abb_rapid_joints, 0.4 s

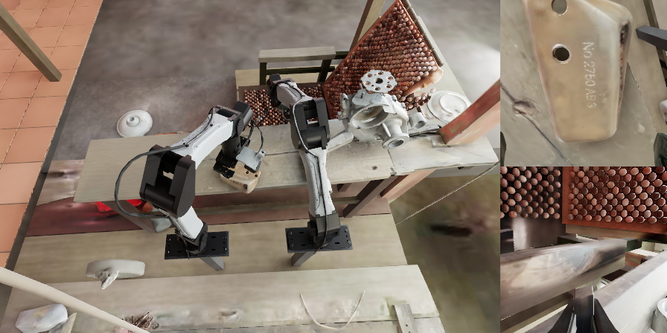R joints 11 143 115 -58 45 2, 501 -227 18, 17 -69 -70, 6 -71 70, 10. L joints -29 93 70 -68 -1 87, 246 68 95, -1 1 -100, -90 44 1, 97. Camera -175 14 876, 46 0 -89, -5 -100 -2
T_ROB_R: MoveAbsJ [10.7,143.4,115.3,-58.5,45.2,1.7], vmax, fine, tool0;
T_ROB_R: g_MoveTo 10.0;
T_ROB_L: MoveAbsJ [-28.6,93.2,69.9,-67.6,-0.6,87.3], vmax, fine, tool0;
T_ROB_L: g_MoveTo 97.3;

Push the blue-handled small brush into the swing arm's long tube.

T_ROB_R: MoveAbsJ [11.2,139.8,110.0,-56.0,45.4,1.4], vmax, fine, tool0;
T_ROB_R: g_MoveTo 0.0;
T_ROB_L: g_MoveTo 98.2;
